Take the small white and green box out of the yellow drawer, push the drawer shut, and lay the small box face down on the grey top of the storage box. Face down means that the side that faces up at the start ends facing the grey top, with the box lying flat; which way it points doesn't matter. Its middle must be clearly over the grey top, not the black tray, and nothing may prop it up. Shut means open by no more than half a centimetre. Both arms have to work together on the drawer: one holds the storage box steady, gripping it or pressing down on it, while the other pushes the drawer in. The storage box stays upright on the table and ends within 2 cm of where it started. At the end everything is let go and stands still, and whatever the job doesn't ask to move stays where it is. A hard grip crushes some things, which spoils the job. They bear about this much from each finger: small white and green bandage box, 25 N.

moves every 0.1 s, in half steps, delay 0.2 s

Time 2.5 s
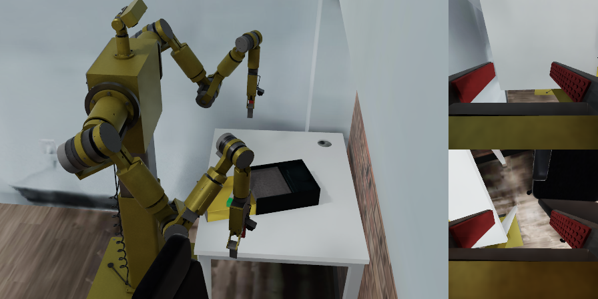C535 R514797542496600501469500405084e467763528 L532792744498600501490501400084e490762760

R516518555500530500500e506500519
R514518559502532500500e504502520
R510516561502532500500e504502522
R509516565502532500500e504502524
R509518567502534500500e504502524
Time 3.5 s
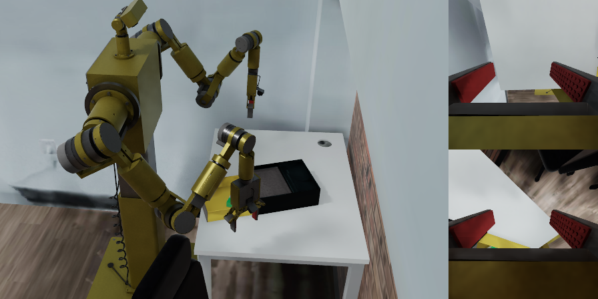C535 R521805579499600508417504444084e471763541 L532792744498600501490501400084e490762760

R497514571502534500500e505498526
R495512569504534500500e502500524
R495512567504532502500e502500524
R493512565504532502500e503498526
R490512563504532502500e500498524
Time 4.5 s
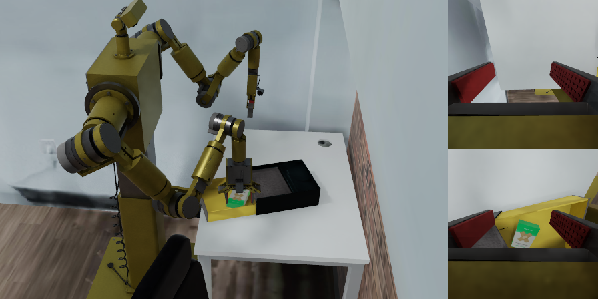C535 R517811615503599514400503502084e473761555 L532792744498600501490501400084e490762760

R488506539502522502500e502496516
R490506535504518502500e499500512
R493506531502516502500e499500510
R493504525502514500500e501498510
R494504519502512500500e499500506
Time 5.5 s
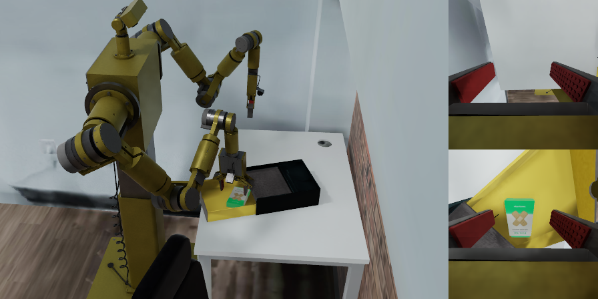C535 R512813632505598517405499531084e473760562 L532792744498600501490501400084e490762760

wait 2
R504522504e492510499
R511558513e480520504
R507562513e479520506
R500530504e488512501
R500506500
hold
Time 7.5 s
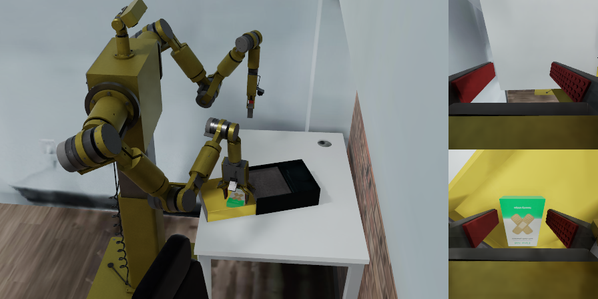C535 R515825635505598517405499532075e470763563 L532792744498600501490501400084e490762760

R498506502
R500504500
R500504500500500500495
R500504500500500498495
R500504500500502500495
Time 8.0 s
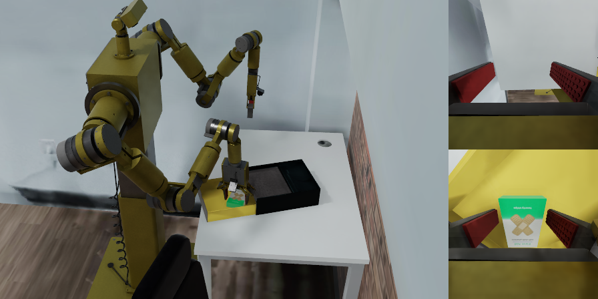C535 R515826635505598517405499532075e469763564 L532792744498600501490501400084e490762760

R500506500
R500506500
R500502500500500500495
R500500500500500500495
R500500500500500500495
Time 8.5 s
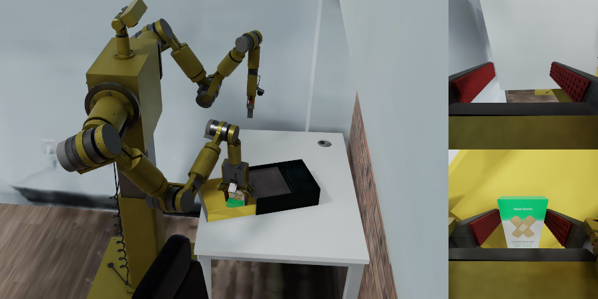C535 R515827635505598517405499533069e469764564 L532792744498600501490501400084e490762760

R500500500500500500495
R500500500500500500495
R502500500500500500495
R500500500500500500495
R500500500500500500495
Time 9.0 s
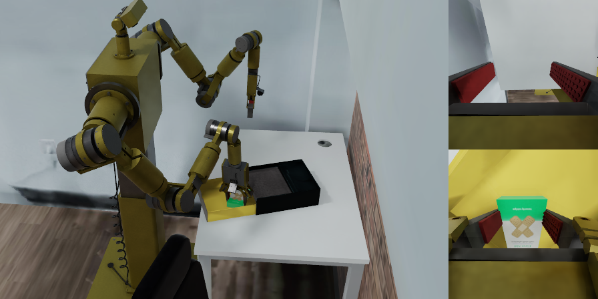C535 R515827635505598517405499533060e469764564 L532792744498600501490501400084e490762760

R500500500500500500495
R500500500500500500495
R500500500500500500495
R500500500500500500508
hold
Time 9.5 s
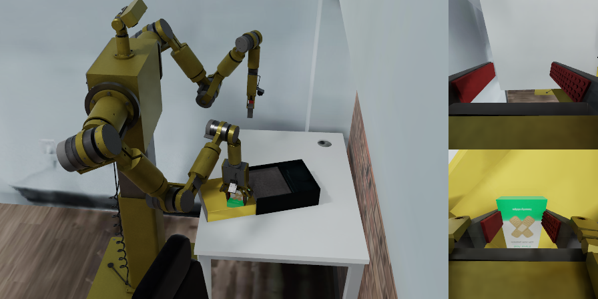C535 R515827635505598517405499533058e469764564 L532792744498600501490501400084e490762760

hold
hold
R490496497
R479492494
R473492495
R476492497
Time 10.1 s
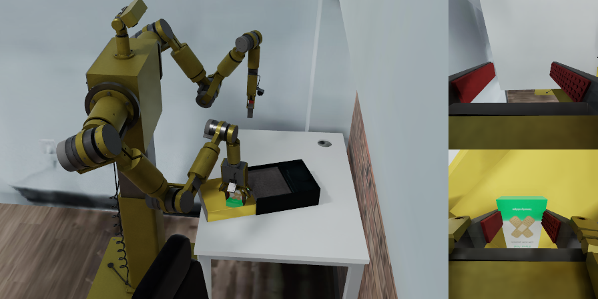C535 R514826635505598518405499533058e468764564 L532792744498600501490501400084e490762760

R482486498
R486480497
R486478497
R488484497
R494482499e495502507
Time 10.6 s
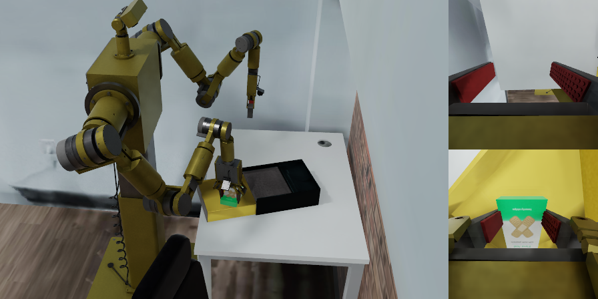C535 R509822634505598517405499533058e467766563 L532792744498600501490501400084e490762760

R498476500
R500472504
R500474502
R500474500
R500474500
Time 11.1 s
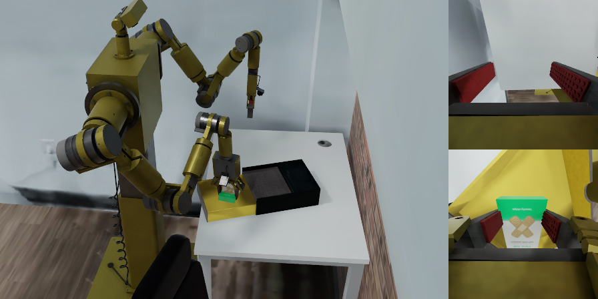C535 R507817633505598517405499533058e467765565 L532792744498600501490501400084e490762760

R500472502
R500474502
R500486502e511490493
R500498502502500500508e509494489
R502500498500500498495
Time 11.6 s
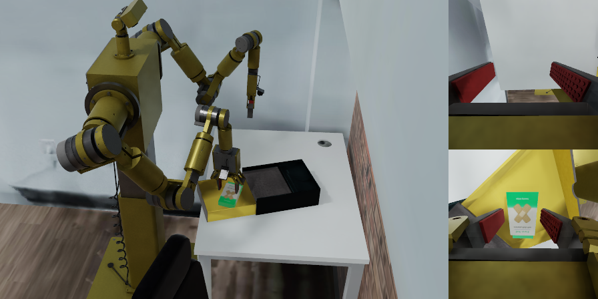C535 R507810633505598517405499533057e469763566 L532792744498600501490501400084e490762760

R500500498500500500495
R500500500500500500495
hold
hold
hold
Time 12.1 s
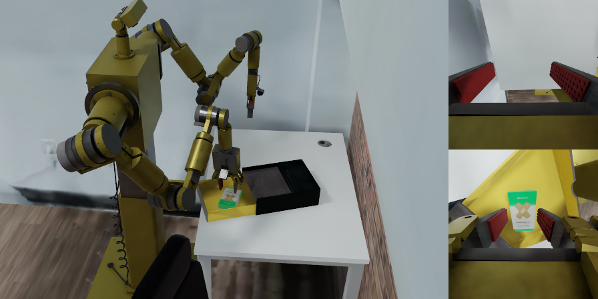C535 R507810634506598518406499533049e470762565 L532792744498600501490501400084e490762760

R500500500500500500533
R500500500500500500533
R500500500500500500524
R500500500500500500507
hold
hold
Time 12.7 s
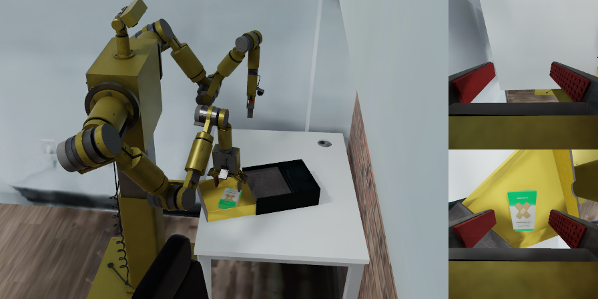C535 R507810634506598518405499533082e470763565 L532792744498600501490501400084e490762760

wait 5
R503528506500498500500e494506497
R506580516500492500500e483520492
R503590514498492500500e481520492
R498544502e490510497
R498508498
hold
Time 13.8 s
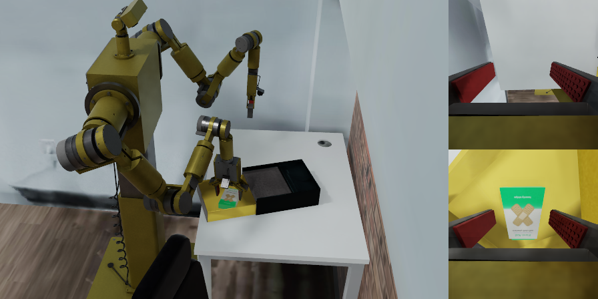C535 R508822636505598518404500529082e467765564 L532792744498600501490501400084e490762760

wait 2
R500504500500500500495
R500506502502500500495
R500506502500500500495
R500506500
R500504500
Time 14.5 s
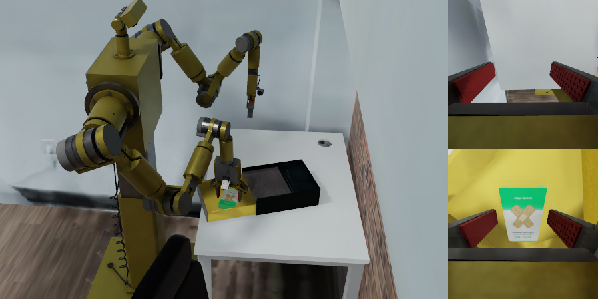C535 R508824636505598518404500529078e467766564 L532792744498600501490501400084e490762760

R500504500
R500504500
R500504500e491508507
R500504502e489508507
R498504504
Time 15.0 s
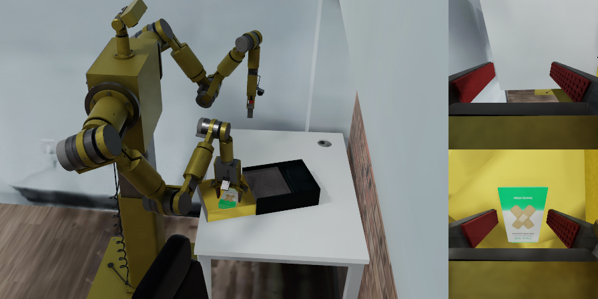C535 R508825636505598518404500529077e466766564 L532792744498600501490501400084e490762760

R500506500
hold
R500502502502500500495
R500504502500500500495
R500506500500500502495
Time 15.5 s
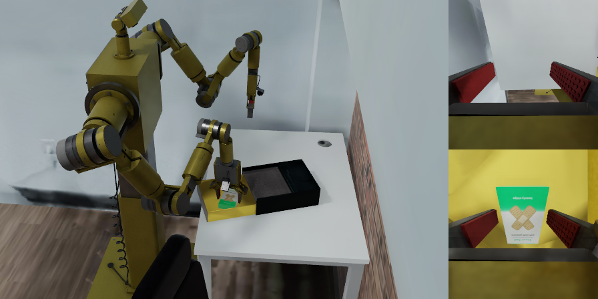C535 R508826637505598518404500529076e465767565 L532792744498600501490501400084e490762760

R500504500
hold
R500502500500500500495
R500500500500500498495
R500500500500500500495
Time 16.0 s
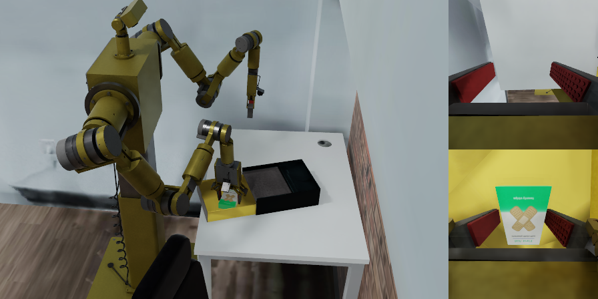C535 R508827637505598518404499529071e465767565 L532792744498600501490501400084e490762760

R500500500500500500495
R500500500500500500495
R500500500500500500495
R500500500500500500495
R500500500500500500495
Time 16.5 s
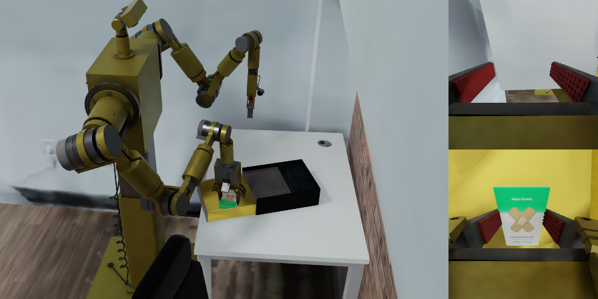C535 R508827637505598518404499529061e465767564 L532792744498600501490501400084e490762760

R500500500500500500495
R500500500500500500495
R500500500500500500495
R500500500500500500495
R500500500500500500508
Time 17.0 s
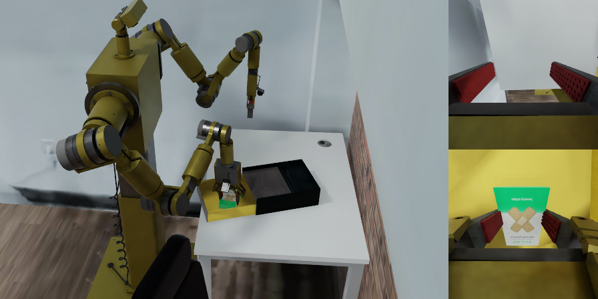C535 R508827637505598518404499529058e465767564 L532792744498600501490501400084e490762760

hold
hold
hold
R500488500
R500476500
R500478502
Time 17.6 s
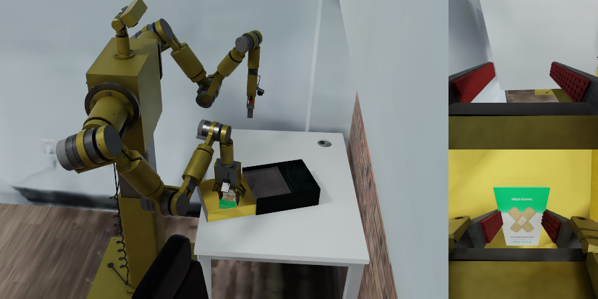C535 R508827636505598518404499529058e465767565 L532792744498600501490501400084e490762760

R502478502
R502474500
R500478500
R500478502
R500474502
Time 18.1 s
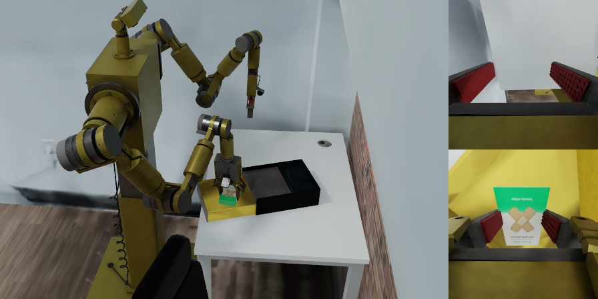C535 R508821636505598518404499528058e466766566 L532792744498600501490501400084e490762760

R500478500
R500478500
R500474500
R502478502
R502490502e513490493
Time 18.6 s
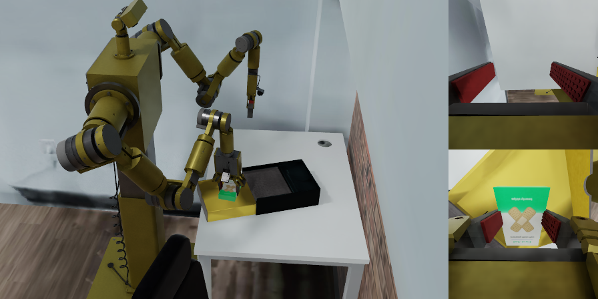C535 R508815636505598518404499528058e468764567 L532792744498600501490501400084e490762760

Re511492491
hold
hold
hold
R492502505502498502500e498502498
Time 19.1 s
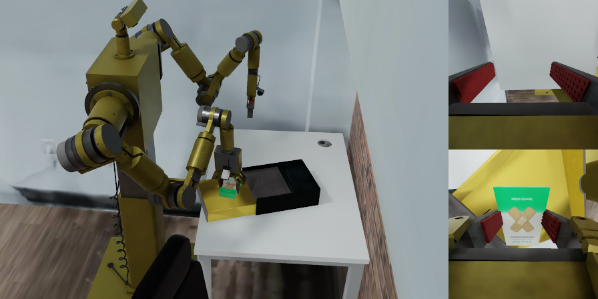C535 R508812636505598518404499529058e470762567 L532792744498600501490501400084e490762760

R478504520513496511500e491510493
R460504540528494521500e482520486
R449494556541494528500e472530479
R447476566553496531500e463536474
R457450569563502530500e455542469
R478424561569508525500e449542469
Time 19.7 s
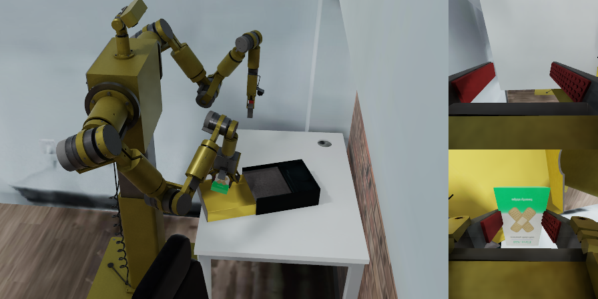C535 R499811648487589543405476520058e465767563 L532792744498600501490501400084e490762760

R503402544572512519500e443540470
R530388519572520515500e441538470
R554384492567526509500e441534470
R567390465561530504500e443528474
R569402447550532501500e445524478
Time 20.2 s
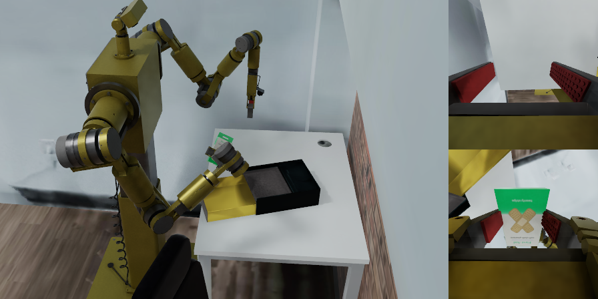C535 R499785661482539591413452503058e451778555 L532792744498600501490501400084e490762760

R564422439540528500500e456518482
R549444447528522499500e469512487
R529470465514514501500e481506492
R511490487506504499500e494502497
hold
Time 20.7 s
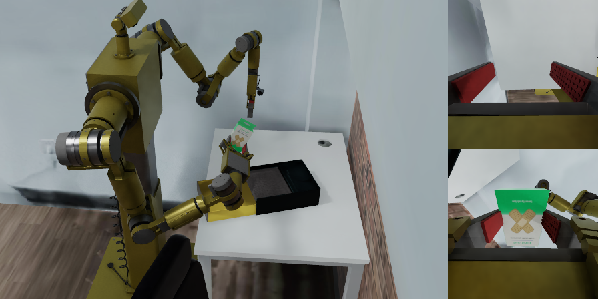C535 R515763648506500600414450505058e439783550 L532792744498600501490501400084e490762760

hold
hold
hold
L501504490496504500500e498502498
L502516458486516499500e491510493
L499530416474532499500e483520488
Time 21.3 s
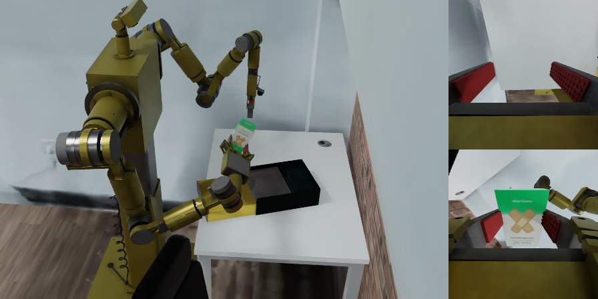C535 R515762647507499600414450505058e438783550 L532792744498600501490500400084e490763759

L491536376462544500500e474526483
L480530345449552497500e466532479
L470516322437554492500e457538476
L460492307429552489500e451540473
L452462306424548484500e447538471
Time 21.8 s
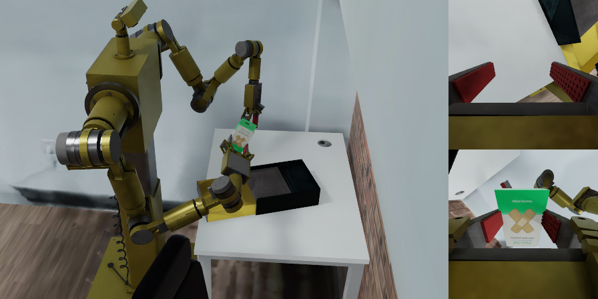C535 R515762647507499600414450505058e438783550 L530798712495594466453468418084e484769755

L453432320422538480500e443536470
L461408339420526480500e441534470
L472390370422514480500e441530472
L486382405430504481500e445526476
L497390436438498484500e453520477
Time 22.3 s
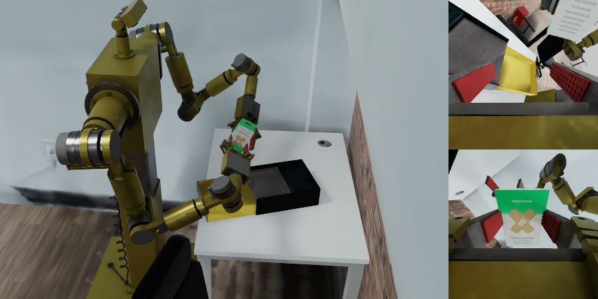C535 R515762647507499600414450505058e438783550 L520784667486554417423442475084e471778748

L506406461448494487500e460514480
L508430481465492492500e471510487
L505462491481494496500e483506492
L502488498494498501500e494502497
hold
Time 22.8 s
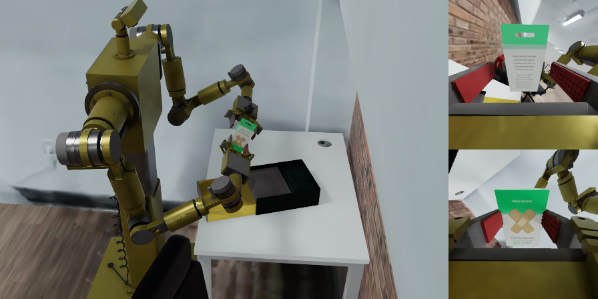C535 R515762647507499600414450505058e438783550 L520756650493503400414449504084e459783743

hold
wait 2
L500498496500500500495
L501498494500500498495
L502498496500500498495e509500525
L502498496500500500495e507500533
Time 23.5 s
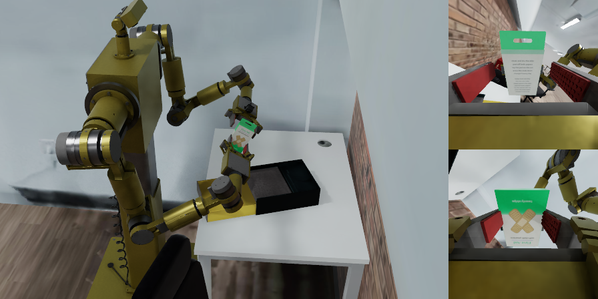C535 R515762647507499600414450505058e438783550 L520754649493501400414449505082e458783743

L500502496
L499500494
L500500496
L500500496e508498521
L500500496502502500500e508498523
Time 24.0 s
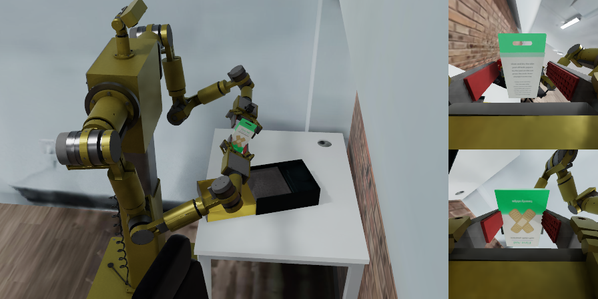C535 R515762647507499600414450505058e438783550 L520754648494501400414450505076e459783746

L500504498
L502500496
L500500496
L500500496
L500500496e502500516
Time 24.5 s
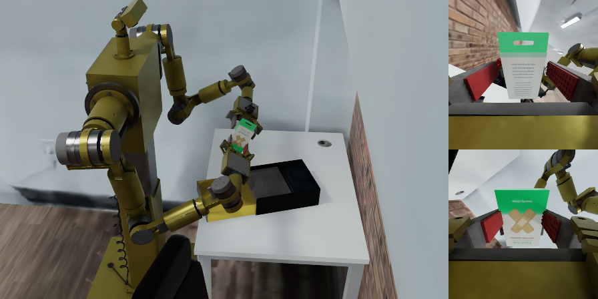C535 R515762647507499600414450505058e438783550 L521754647493502400414450505076e460782749

L500500496e502500518
L498502496
hold
L500500498500500500495
L502500500500500500495
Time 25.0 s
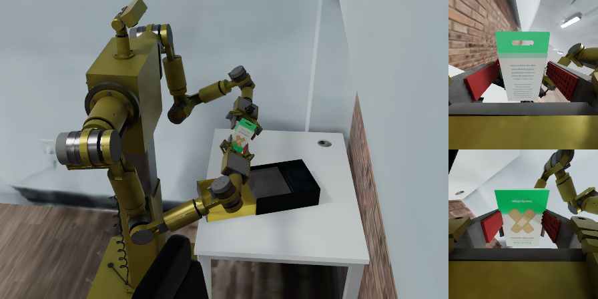C535 R515762647507499600414450505058e438783550 L520754646493502400414450505076e461782750

L500500500500500500495
L500500500500498500495
L500500500500500500495
L500502500500500500495
L502500500500500500495
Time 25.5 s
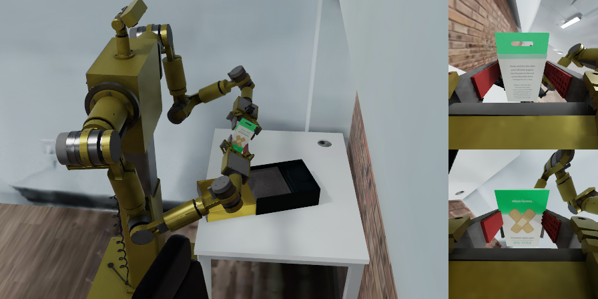C535 R515762647507499600414450505058e438783550 L520754646493502400414450505070e460782750

L500498500500500500495
L500500500500500500495
L500500500500500500495
L500500500500500500495
L498500500500500500495
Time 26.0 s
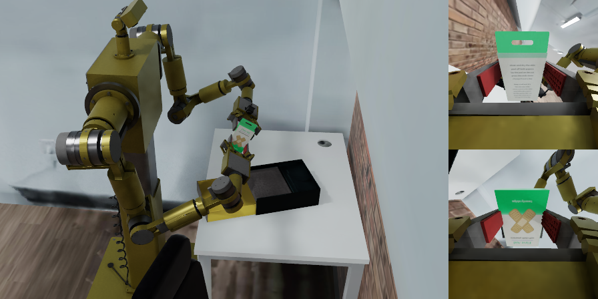C535 R516762647507498600414450505058e438783550 L520754646493502400414450505063e461782750

L500500500500500500508
hold
hold
hold
hold
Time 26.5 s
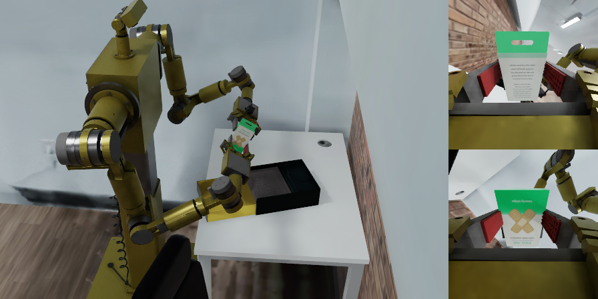C535 R515762647507498600414450505058e438783550 L520754646493502400414450505063e460782750

R500500500500500500525
R500500500500500500525
R500500500500500500518
R500500500500500500505
hold
hold
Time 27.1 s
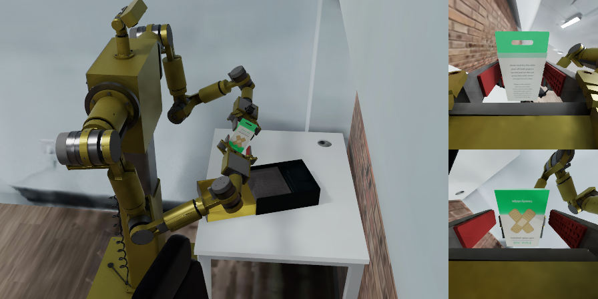C535 R515762647507498600414450505081e438783550 L520754646493502400414450505063e460782750

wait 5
R492512483e487504493
R479532450e468510483
R476534444e466510481
R491516473e483504490
R499504494
hold
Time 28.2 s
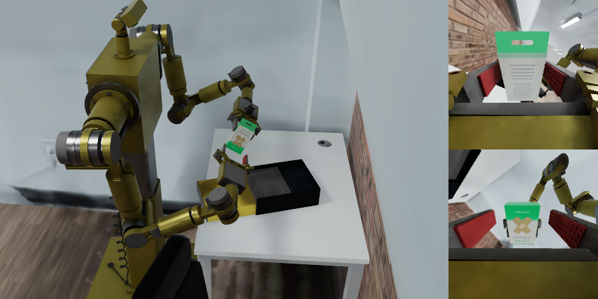C535 R512767639507498600414450505081e434784547 L520754646493502400414450505063e460782750

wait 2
R483508510494494499500e506498497
R437532531479476494500e523494492
R388568542461454492500e545486483
R358600525445442490500e560480478
R356622485434440485500e564474475
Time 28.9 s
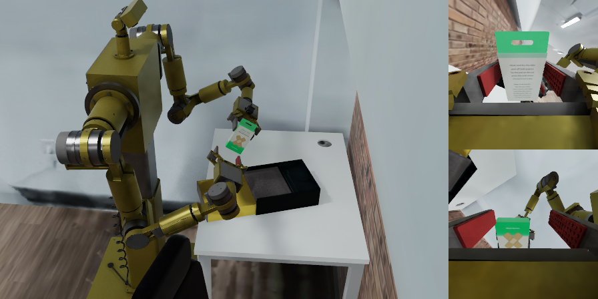C535 R501773643493510599412453499081e437783545 L520754646493502400414450505063e460782750

R377628442430444483500e564472477
R413616415434452483500e558470480
R447586411446464483500e545476485
R476548438467480489500e525484491
R494516479490494497500e510494497
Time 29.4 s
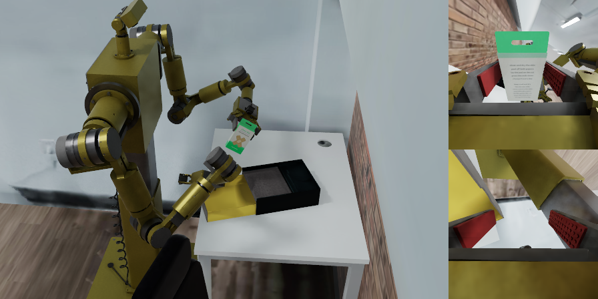C535 R471803633456562565411457481081e452777540 L520754646493502400414450505063e460782750

hold
hold
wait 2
L497504492504502496500e506498497
L485518471509510487500e523492490
L470534445515522472500e546482477
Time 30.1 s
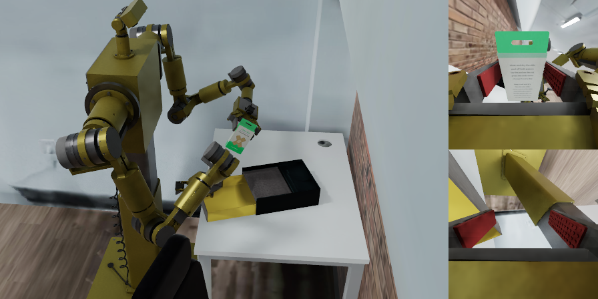C535 R468809625454573551411459479081e455775539 L520754645493503400413450505063e462782749

L456550428524532459500e567470465
L448564425531540449500e580458458
L447582431536548438500e589444451
L457596452541556427500e593428444
L480604482546562423500e590416440
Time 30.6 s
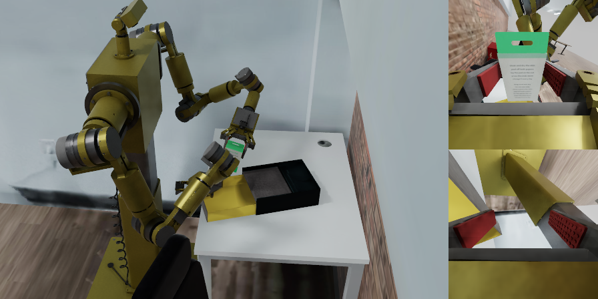C535 R468809625454573551411459479081e455775539 L509769629471531409405482524063e477774742

L513600513552564420500e584404437
L549584541554562420500e572398440
L583558564556560422500e559398446
L607526577557552428500e545402449
L615494577552544438500e531412455
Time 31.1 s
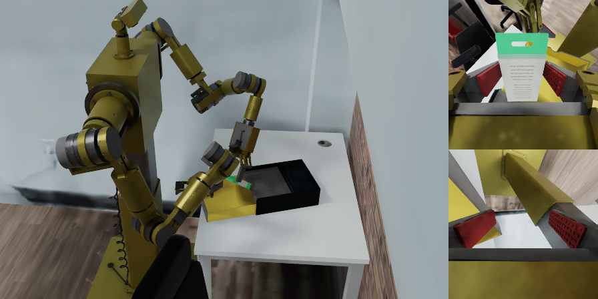C535 R468809625454573551411459479081e455775539 L513796632476588459440520577063e498751726

L605474565545534451500e520426464
L584466550534522462500e513442472
L549474527520512478500e507468487
L517488508507504493500e501488494
L504496502
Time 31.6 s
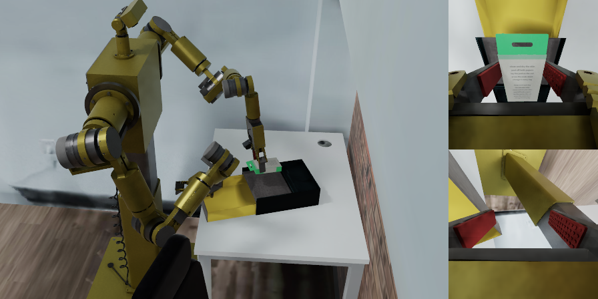C535 R468809625454573551411459479081e455775539 L538793650515599501476503597063e505731716

hold
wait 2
L500534500e492524503
L496594500500498498500e477566506
L490606503e473570507
L490554503e484534504
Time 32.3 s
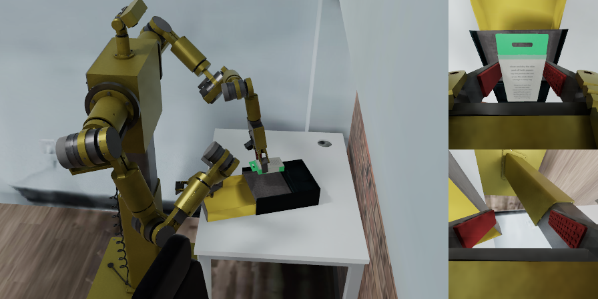C535 R468809625454573551411459479081e455775539 L540798650518598503477502597063e505732715

L496510502
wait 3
L500504500
L500506500
L500506500
L500506500e483522490
L500506500e481524488
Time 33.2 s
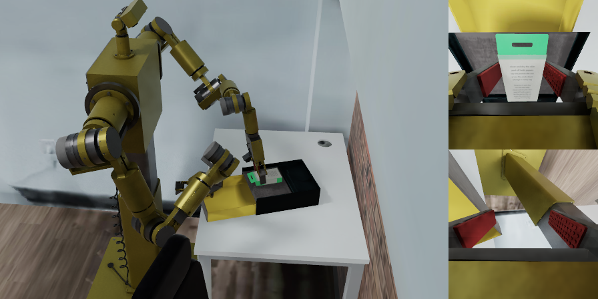C535 R468809625454573551411459479081e455775539 L539808650518598503476501597063e501740716

L496506496
L498504500
L500504500
L500504500
L500504500e487514493
